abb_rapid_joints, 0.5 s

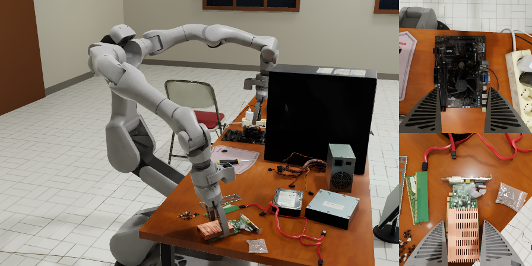R joints 13 -52 -132 -48 57 -21 57, 597 -475 28, 18 19 -97, 73 -68 0, 83. L joints -24 27 160 -37 71 -79 41, 498 445 102, -14 -1 -99, -6 100 0, 102. Camera 970 -1662 807, -33 88 -34, 94 35 0
T_ROB_R: MoveAbsJ [12.5,-52.4,-132.3,-47.9,57.3,-20.7,57.4], vmax, fine, tool0;
T_ROB_R: g_MoveTo 82.6;
T_ROB_L: MoveAbsJ [-24.3,27.0,159.5,-37.2,71.3,-79.0,40.7], vmax, fine, tool0;
T_ROB_L: g_MoveTo 101.8;

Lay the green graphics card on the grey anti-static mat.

T_ROB_R: MoveAbsJ [12.5,-52.5,-132.3,-48.3,57.4,-20.7,57.2], vmax, fine, tool0;
T_ROB_R: g_MoveTo 84.0;
T_ROB_L: MoveAbsJ [-26.2,25.8,162.7,-37.5,73.1,-79.4,45.6], vmax, fine, tool0;
T_ROB_L: g_MoveTo 102.6;
